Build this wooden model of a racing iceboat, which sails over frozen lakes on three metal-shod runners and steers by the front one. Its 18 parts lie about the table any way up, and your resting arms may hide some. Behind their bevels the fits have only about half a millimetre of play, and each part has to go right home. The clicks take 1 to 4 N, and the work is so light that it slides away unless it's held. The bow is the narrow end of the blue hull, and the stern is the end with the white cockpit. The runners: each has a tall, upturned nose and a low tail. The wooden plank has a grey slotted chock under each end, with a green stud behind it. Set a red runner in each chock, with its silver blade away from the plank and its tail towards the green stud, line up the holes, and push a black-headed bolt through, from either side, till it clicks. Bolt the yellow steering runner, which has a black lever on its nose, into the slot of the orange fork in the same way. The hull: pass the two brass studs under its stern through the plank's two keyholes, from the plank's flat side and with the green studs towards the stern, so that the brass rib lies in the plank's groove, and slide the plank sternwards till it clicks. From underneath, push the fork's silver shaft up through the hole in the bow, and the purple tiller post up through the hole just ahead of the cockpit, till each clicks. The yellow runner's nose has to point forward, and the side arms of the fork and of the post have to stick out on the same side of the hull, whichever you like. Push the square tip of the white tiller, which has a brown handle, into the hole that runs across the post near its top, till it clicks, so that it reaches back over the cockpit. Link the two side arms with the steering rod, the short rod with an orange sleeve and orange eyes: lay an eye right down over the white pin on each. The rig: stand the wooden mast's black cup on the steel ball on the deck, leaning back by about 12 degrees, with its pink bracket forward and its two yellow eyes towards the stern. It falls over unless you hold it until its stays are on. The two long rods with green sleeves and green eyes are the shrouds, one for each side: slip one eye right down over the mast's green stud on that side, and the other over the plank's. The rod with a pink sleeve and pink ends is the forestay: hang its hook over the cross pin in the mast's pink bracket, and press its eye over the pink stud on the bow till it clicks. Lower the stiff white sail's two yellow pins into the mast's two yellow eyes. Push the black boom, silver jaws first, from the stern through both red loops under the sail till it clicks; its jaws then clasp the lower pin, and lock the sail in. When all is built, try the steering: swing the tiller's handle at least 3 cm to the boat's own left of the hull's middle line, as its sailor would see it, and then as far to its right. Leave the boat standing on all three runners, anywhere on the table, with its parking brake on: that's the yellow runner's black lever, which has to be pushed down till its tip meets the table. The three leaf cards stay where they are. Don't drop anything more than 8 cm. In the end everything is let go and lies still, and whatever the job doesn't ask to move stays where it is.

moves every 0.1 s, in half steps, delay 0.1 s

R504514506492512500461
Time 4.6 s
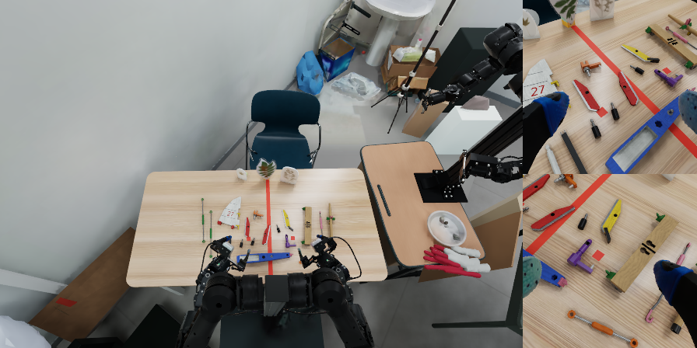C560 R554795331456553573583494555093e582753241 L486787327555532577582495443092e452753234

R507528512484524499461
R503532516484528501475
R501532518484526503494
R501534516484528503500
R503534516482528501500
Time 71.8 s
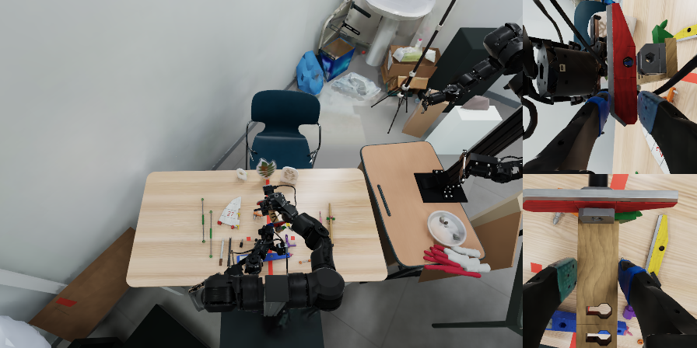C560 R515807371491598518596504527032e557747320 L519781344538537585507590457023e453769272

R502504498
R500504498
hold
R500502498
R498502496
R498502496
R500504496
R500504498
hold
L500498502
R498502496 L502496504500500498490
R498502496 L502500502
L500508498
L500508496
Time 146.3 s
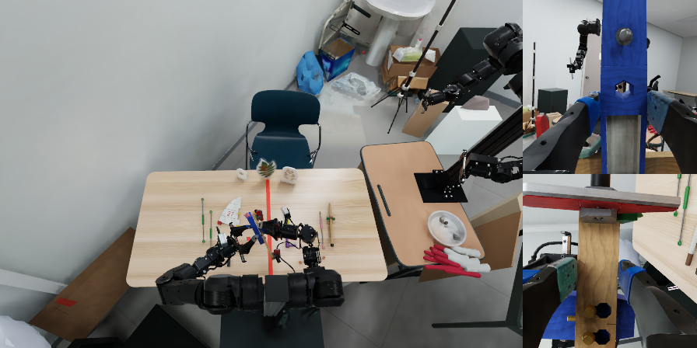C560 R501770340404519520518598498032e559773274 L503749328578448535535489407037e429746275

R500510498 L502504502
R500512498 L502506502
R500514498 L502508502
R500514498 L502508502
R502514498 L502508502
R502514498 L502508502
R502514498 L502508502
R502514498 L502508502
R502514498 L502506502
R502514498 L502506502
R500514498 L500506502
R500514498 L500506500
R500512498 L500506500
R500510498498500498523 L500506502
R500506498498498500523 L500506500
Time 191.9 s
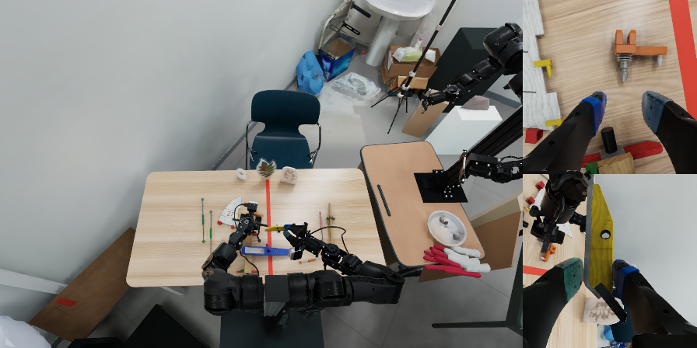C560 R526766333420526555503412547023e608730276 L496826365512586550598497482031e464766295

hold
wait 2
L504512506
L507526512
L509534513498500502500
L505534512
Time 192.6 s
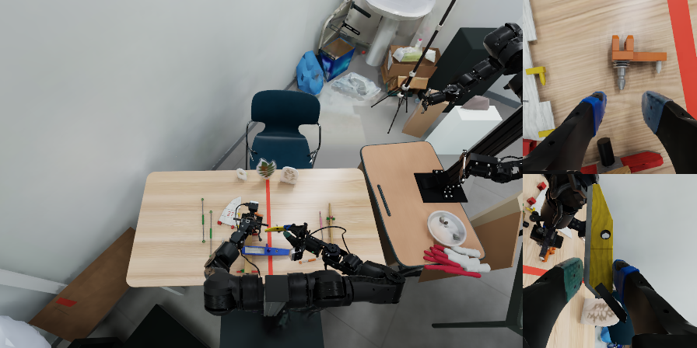C560 R526766333420526554502411546023e608729276 L498830368512586550598498481031e467766297

L501528512
L497524510
L498516506
L498510504
L498504502
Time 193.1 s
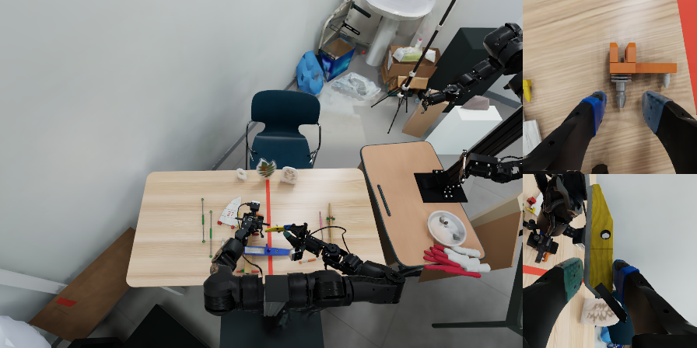C560 R526766333420526554502411546023e608729276 L498835370511586550598499480031e472765300

hold
L500500500500500500470
L498500500500500500470
L500500500500500500484
L500500500500500500493
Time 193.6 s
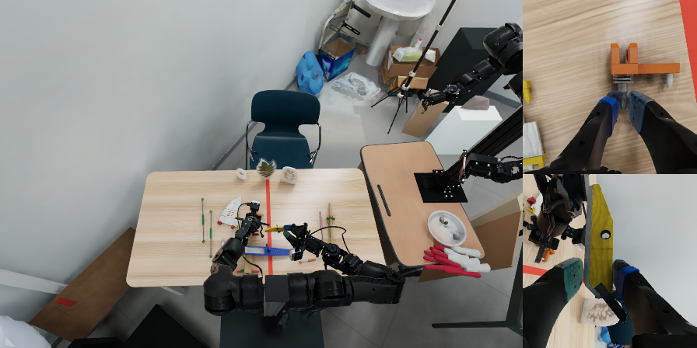C560 R526766333420526554502411546023e608729276 L498835370511586549598499481007e472765300

L500500500500500500493
L498500500500500500493
L498494500
L500486500
L500476500
L496468500
L496466500
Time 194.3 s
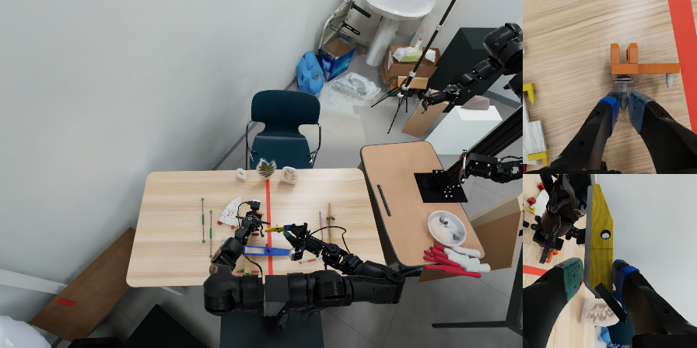C560 R526766333420526554502411546023e608729276 L499830370511586549598498480007e470765300

L498466498
L500480498
L500494498e490496503
L496502496
L494500500
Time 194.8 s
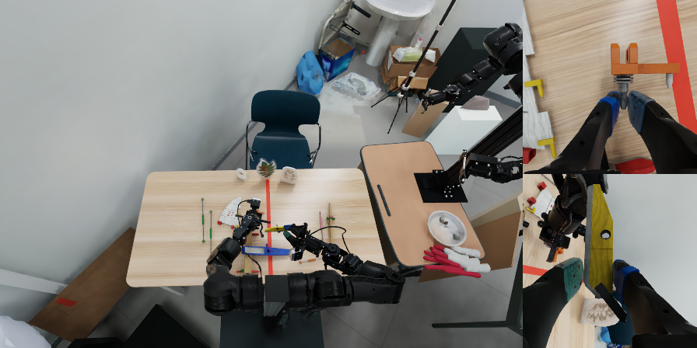C560 R526766333420526554502411546023e608729276 L499827369512587549598498480007e467764299

L496496504
L498498502
hold
L491470520510500505493
L484438539522502509493
L479426559531504512493
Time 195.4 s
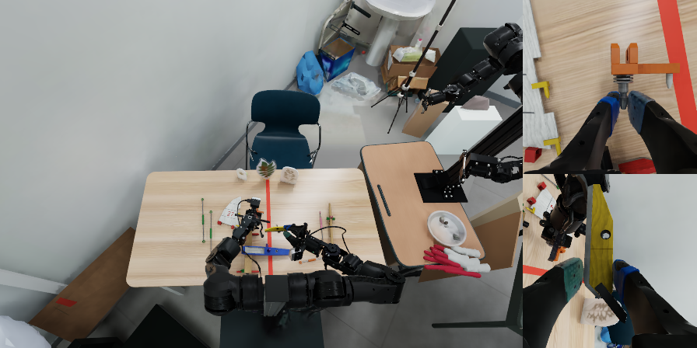C560 R526766333420526554502411546023e608729276 L497821373509583555598503479007e466764300

L479434561535504512493
L479440557535504514493
L479438553535506514493
L483432551535506512493
L485430549535506514493
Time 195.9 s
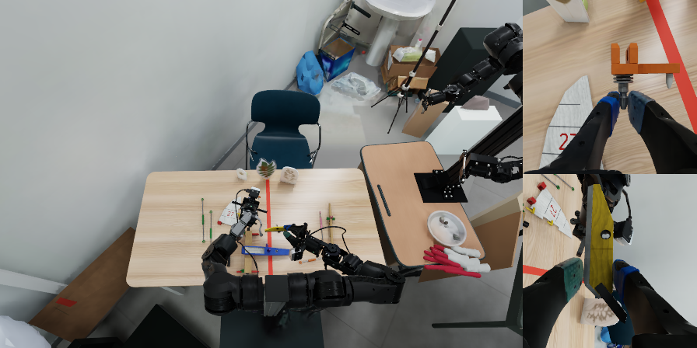C560 R526766333420526554502411546023e608729276 L493805388505563577595520478007e463761302

L490426546535508514493
L490424542535508514493
L490424538535508514493
L494422534535508512493
L499422528535508514493
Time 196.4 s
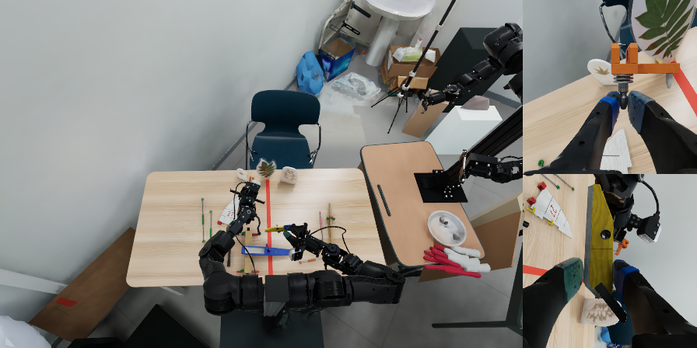C560 R526766333420526554502411546023e608729276 L491786399505537593590538480007e460758304

L501420524535510514493
L505420520533510514493
L505418518535510514493e496496502
L509418513535512514493e496498500
L508424506531510512493
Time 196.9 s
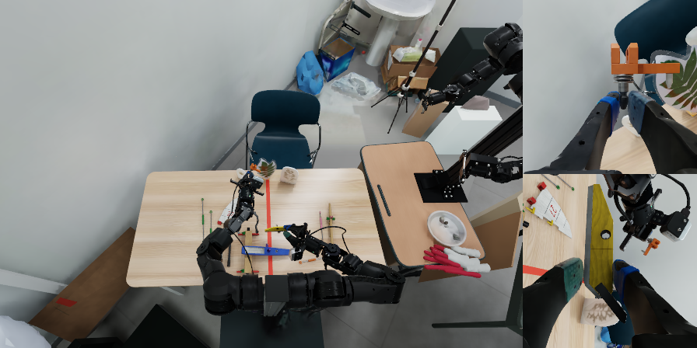C560 R526766333420526554502411546023e608729276 L493765404511507599583555487007e458756306

L514424501531512514493
L514420501533512516493
L518424495533512516493
L519426491533512516493
L521430485533514516493
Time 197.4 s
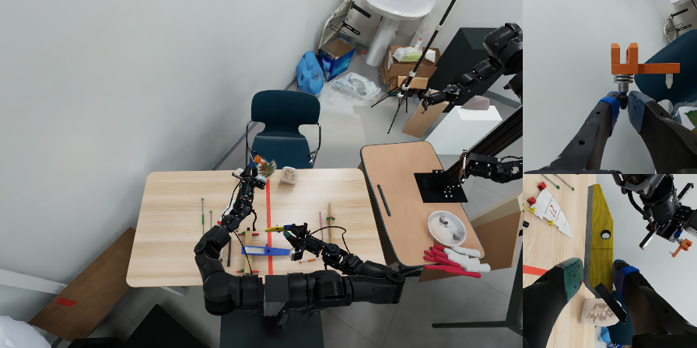C560 R526766333420526554502411546023e608729276 L498747403524482596573568495007e457754307

L521432483533514516493
L523436479531514516493e496498500
L525438475531512516493e498498500
L525442473531512514493
L528446469531514518493
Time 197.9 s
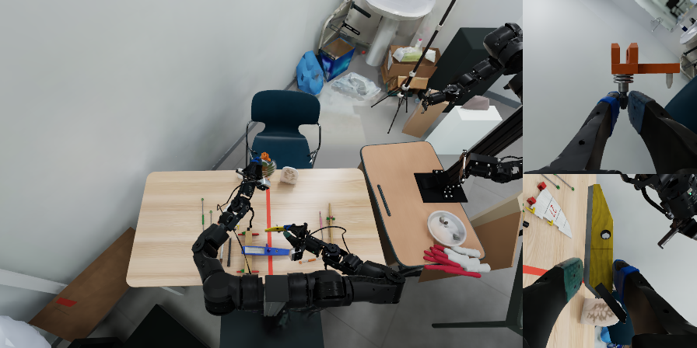C560 R526766333420526554502411546023e608729276 L506731398539461583563578507007e455752308

L528448467529514520493
L528452463529514518493
L517472477519510511493
L502490492506502504493
L496498500
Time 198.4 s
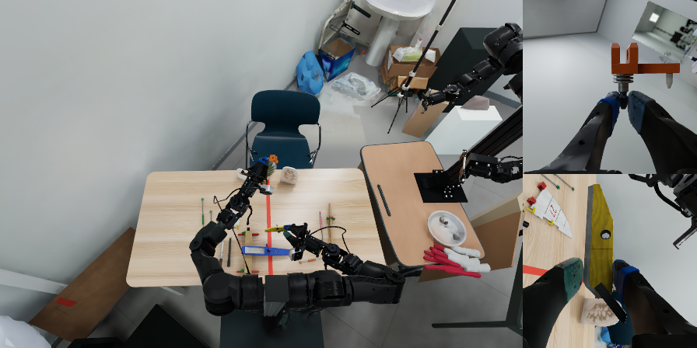C560 R526766333420526554502411546023e608729276 L511722392552452571554583516007e453749309

hold
hold
hold
L511484483514506509493
L524472467525514515493
L530468458529516520493
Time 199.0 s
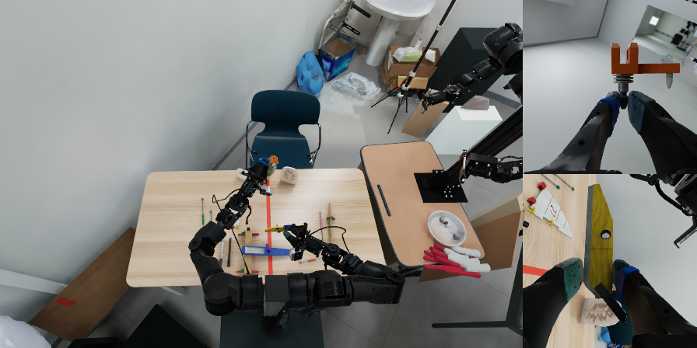C560 R526766333420526554502411546023e608729276 L514720388558450564550584520007e452748309

L530472458527516519493
L530476456527516521493
L530480456527516521493
L529486453527516521493e498500498
L529492453527514521493e498502498
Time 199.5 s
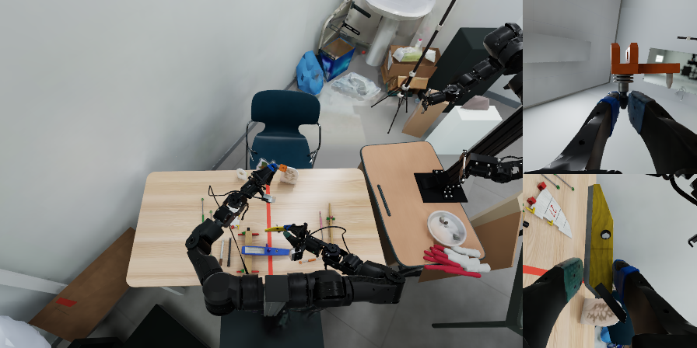C560 R526766333420526554502411546023e608729276 L523715376576451542536586536007e450745310

L522494455525514519493
L527500453525516523493
L520504455525516523493
L520508455525516523493
L518514457523514525493
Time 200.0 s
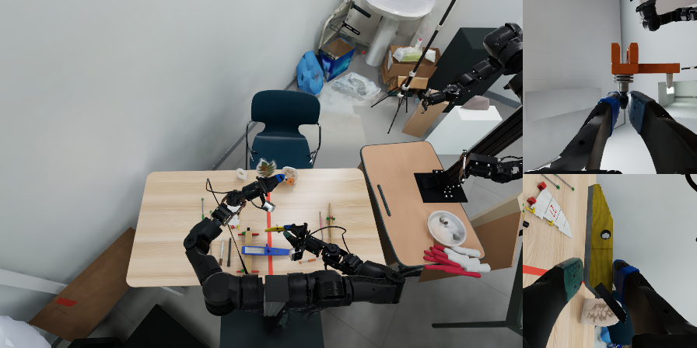C560 R526766333420526554502411546023e608729276 L529715365590461521525583550007e449743310

L516516457523514525493e496500498
L514520459523514527493e498502498
L510520462521514523493
L508526462523514525493
L504528466523512527493
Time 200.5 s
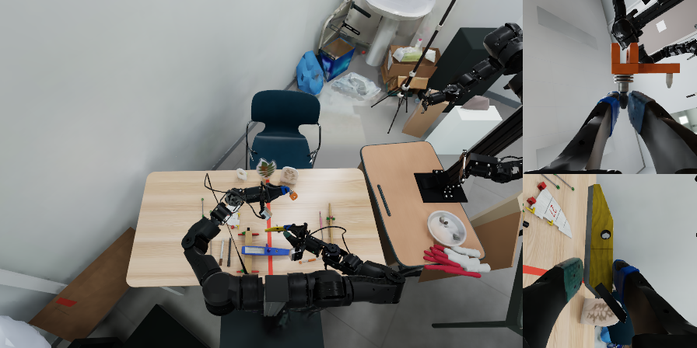C560 R526766333420526554502411546023e608729276 L533722354598482503513576564007e448741310

L502534468520512529493
L502534470520514529493
L497536474520512529493
L493538476520512529493e496500498
L487542477520512529493e496502498
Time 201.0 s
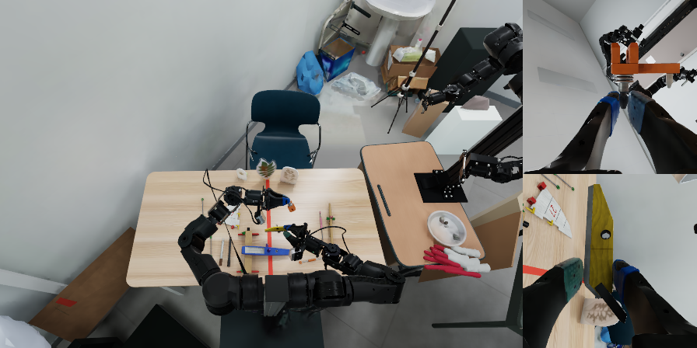C560 R526766333420526554502411546023e608729276 L533732347599511490501564577007e446737311

L487536481519510527493
L483540483518510529493
L479540487518508531493
L476540491518508531493
L478534493515508527493
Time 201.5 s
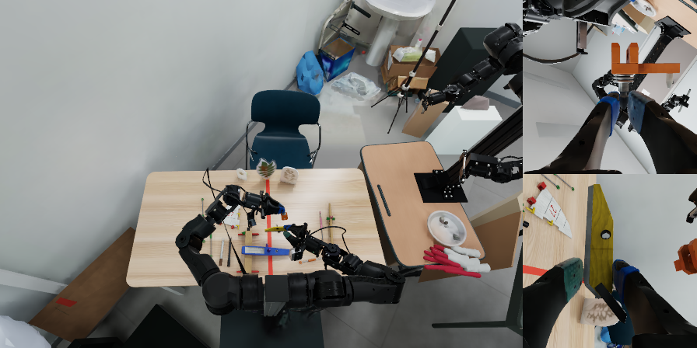C560 R526766333420526554502411546023e608729276 L528743343591538486492550586007e444736310

L482524497511504519493
L488520493507502510493e498512494
L494520492504502506493e500518494
L499516490
L498514492
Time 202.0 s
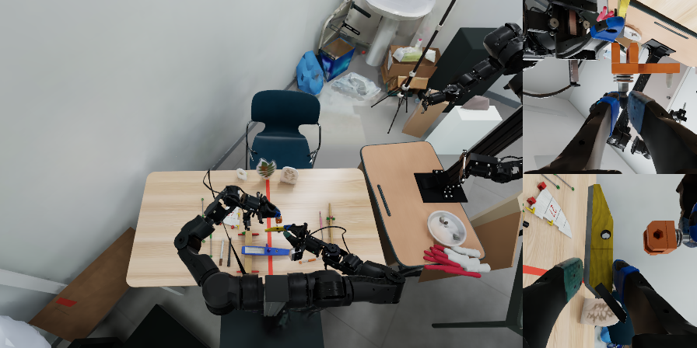C560 R526766333420526554502411546023e608729276 L526748342586548487489543589007e443736310

L496514494502502502493
L496514496
L496514494
L498512494500500502493
L498506496
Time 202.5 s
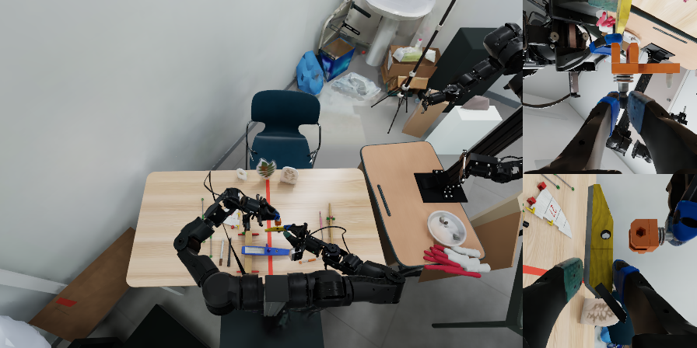C560 R526766333420526554502411546023e608729276 L525752340585550487489542590007e443737309

hold
hold
hold
L500506496
L502512494502502500493
L502510494
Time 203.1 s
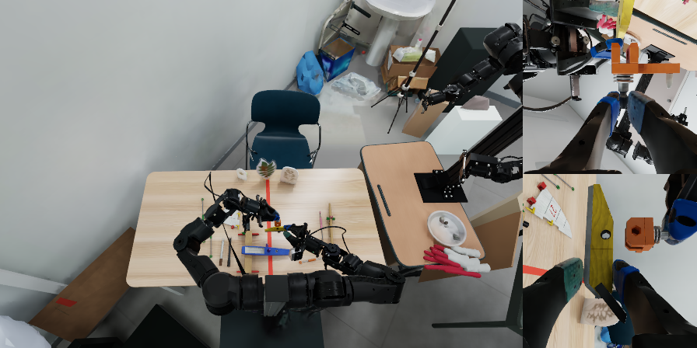C560 R526766333420526554502411546023e608729276 L525752340585551487489542590007e443737308

L502504496
hold
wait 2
L502504498
L500510496
L500512492498502500493
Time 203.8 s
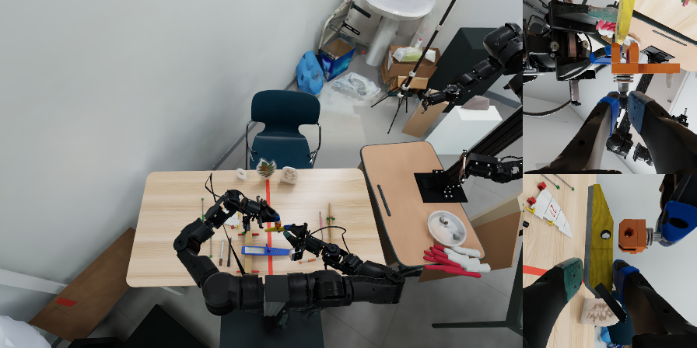C560 R526766333420526554502411546023e608729276 L525754339585551487490541591007e442738308

L500512492
L500512494
L500512494
L498514494
L498514492
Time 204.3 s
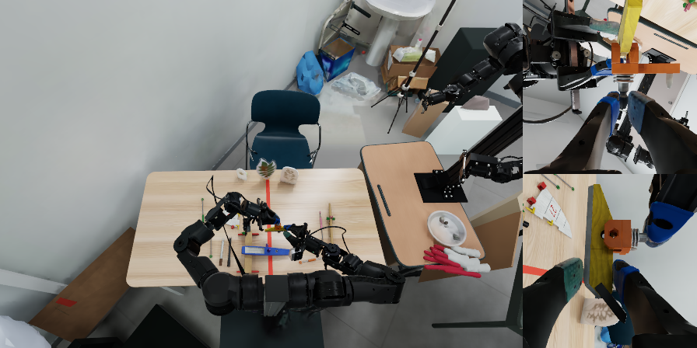C560 R526766333420526554502411546023e608729276 L526757338585551486490542590007e442739307

L498510494
L500504498
hold
hold
L500502500500502500514
L500502500500502500512
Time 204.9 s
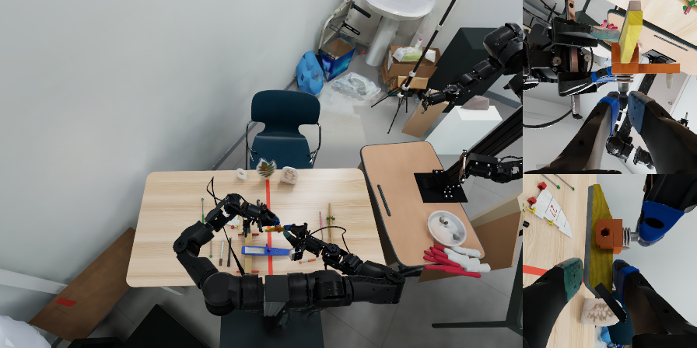C560 R526766333420526554502411546023e608729276 L525758337585551485491542590010e442740306

L500500500500500500509
hold
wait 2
R502498500 L476482505498500498500
R504498502 L452464507496500496500
R504498502 L447464515498496496500
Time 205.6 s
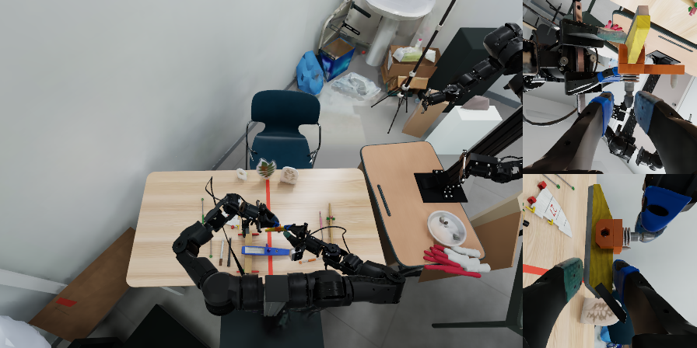C560 R526766333420527554502411546023e608728276 L521755336585549483493544589018e441739306

R506496502 L481462513493494484500
R506496502502500500490 L510460503485496473500
R508496502504500500490 L518460503482494469500
R510496503 L520462503480494467500e516536497
R512498505504498498490 L518460507478494467500e518540495
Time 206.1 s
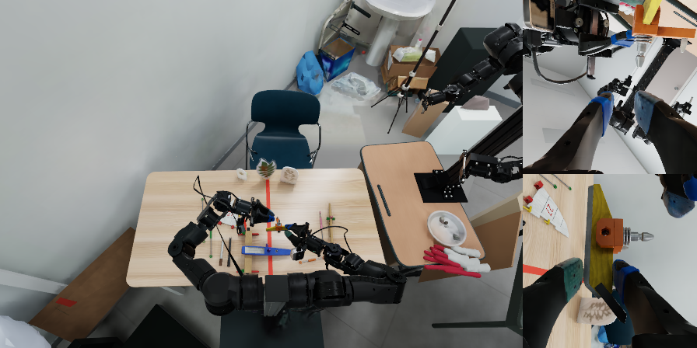C560 R527765333420525554502410545023e608727276 L521746338593531483498553584018e439739304

R512498505 L516460509478492469500
R512498507504500498490 L509462515478490471500
R512498507504500500490 L509460517478490469500
R510498505504498500490 L507464520478490471500
R512498505 L505464520476490471500e520532495
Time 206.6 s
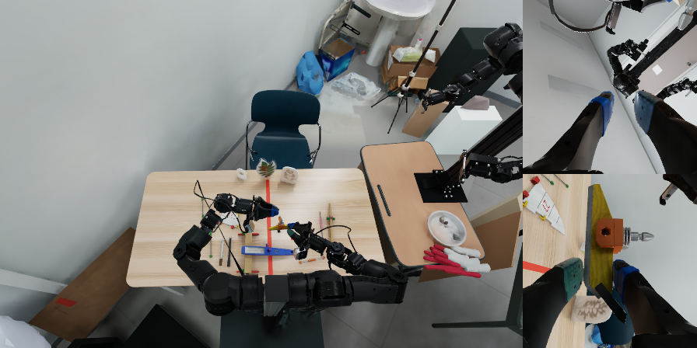C560 R530764334419524554501409541023e609725276 L524735341599498487510569572018e442746303

R512498507504500498490 L501466526476490471500e522534493
R512498507506500498490 L499466528476490471500
R510498507 L494470532475488473500
R510498507504498498490 L494472532473486473500
R510498507 L492478536473486473500
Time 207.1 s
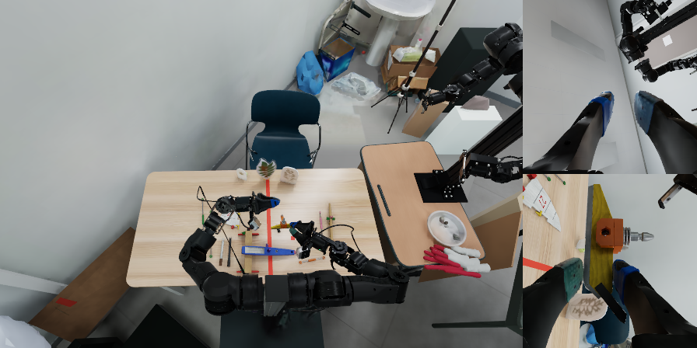C560 R532764336419523554500408538023e609723276 L524726348596473501522579557018e446752301

R512498507504498500490 L490480534473488475500e521526491
R512498507506498500490 L488484537473488475500e522526491
R512498509 L486486541473486475500
R510498509504500498490 L486494543471486476500
R510496509504500498490 L484494541471486476500
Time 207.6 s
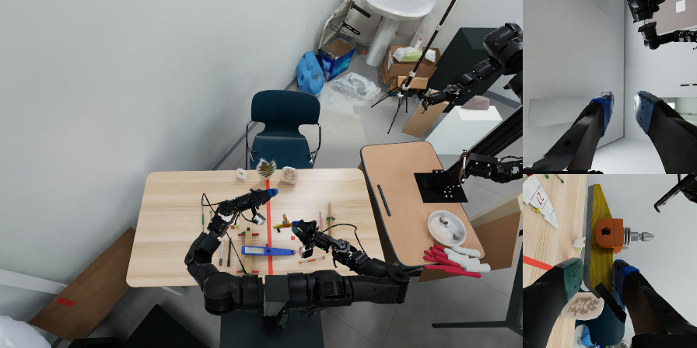C560 R534764337418521553499407536023e609723276 L521722358587455520535584541018e450757299

R510496509506498500490 L482500543471486476500
R510498509506498500490 L482504543471486478500
R510498509 L482512543471486478528
R506496508504498500490 L482514541471486478528
R506496508506498500490 L484520539471486482516
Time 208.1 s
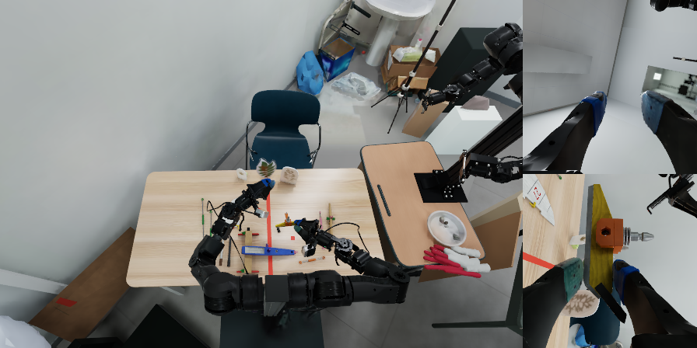C560 R536763338417520553498405532023e609723276 L517723369573447543547585524044e453760298

R506498508 L486518533475488485500
R504498504504500500490 L489514525481492487500
R502498504 L491512520485494489500
R502500504 L491512518486494491500
R502500504 L491512514488494493500
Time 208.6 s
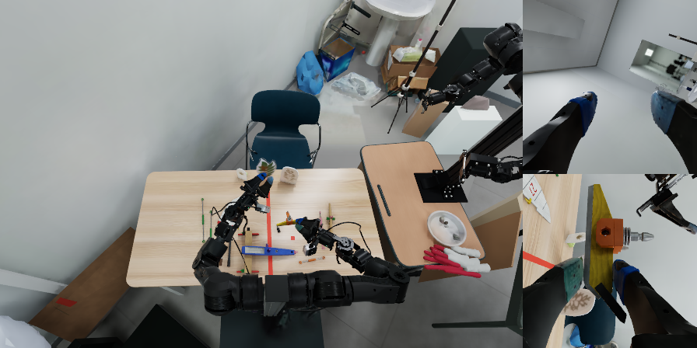C560 R538763339418519553498405530023e609723276 L514727375564448556554583514046e456762297

R502498504502498500490 L493512512490496493500
R500498504 L493510512490496493500
R500498504 L493510512490496493500
L493508510492496496500
L498504506494498498500
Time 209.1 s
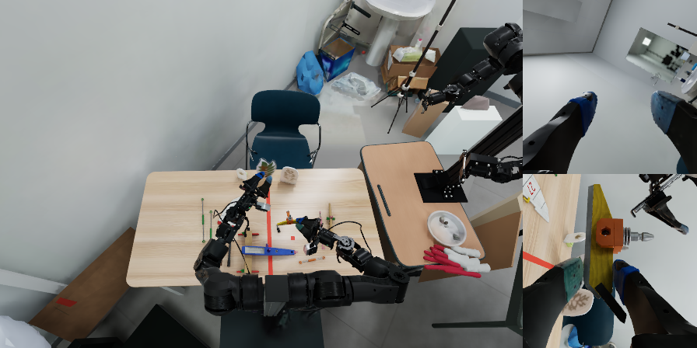C560 R538763340417518553498404529023e609724276 L513729378560450562557582510046e457763296

hold
hold
hold
hold
R504500504504500500490 L493518514486494491500
R506500506506498498490 L487534527475488487500
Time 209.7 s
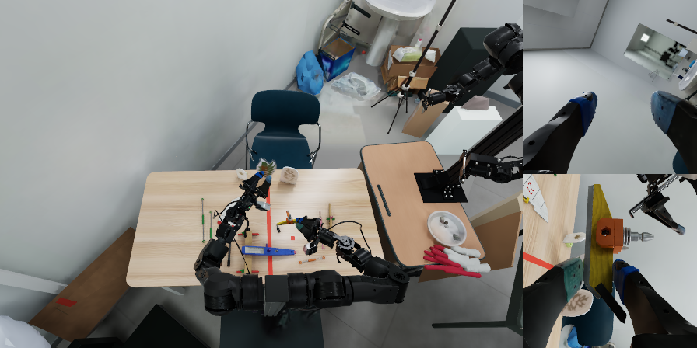C560 R538763340417518553497404528023e609724276 L511731380558452566559581508046e458764295

R506500506 L488546529469488484500
R506500508504500500490 L487548527469486484500
R506502506504500500490 L489556523467486486500
R506500508504498500490 L489558521467488486500
R504500508506498500490 L491558518467488488500
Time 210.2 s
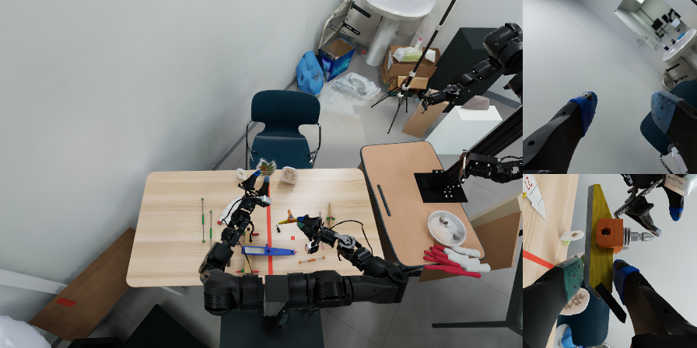C560 R539763342416516552497403525023e608726276 L508743386543467584569572493046e462767293

R506500508 L491562514467488488500
R506502506504500500490 L496564508467488488500
R506500508504498498490 L498566506467488488500
R504500508504498498490 L500568502467490488500
R503500510506500500490 L500572498464488490500
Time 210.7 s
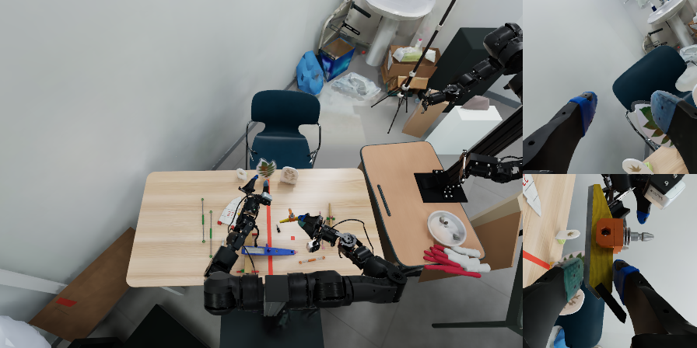C560 R541764344416515552496402521023e608728277 L507760389531490595578560481046e466769290

R504502508 L500574492464488490500
R504502508504498500490 L505572488464490490500
R504500508 L507574484464490490500
R503502510504500498490 L509572480464492490500
R502502506 L507544486478496495500
